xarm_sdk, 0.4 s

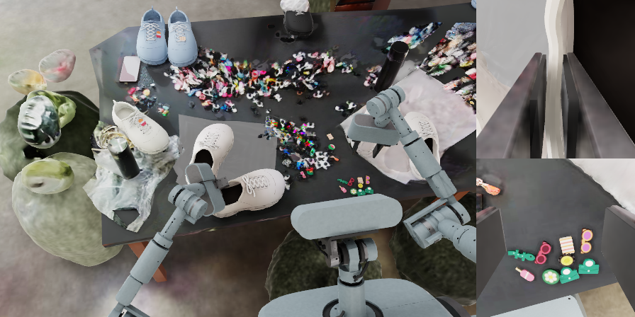R 616 -337 109, 3 -1 -100, -32 -95 0, 60. L 584 148 71, 42 -43 -80, -91 -24 -35, 8. Camera 4 190 1244, 50 -8 -86, -16 -99 0
right.set_servo_cartesian([616.5, -337.2, 109.2, 179.9, -1.8, -18.9])
right.set_gripper_position(581)
left.set_servo_cartesian([584.2, 147.7, 71.0, -156.3, -29.3, -87.4])
left.set_gripper_position(78)

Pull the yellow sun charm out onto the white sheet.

right.set_servo_cartesian([616.6, -337.2, 109.4, 179.9, -1.8, -18.9])
right.set_gripper_position(580)
left.set_servo_cartesian([587.5, 147.2, 59.0, -156.2, -29.1, -87.4])
left.set_gripper_position(0)
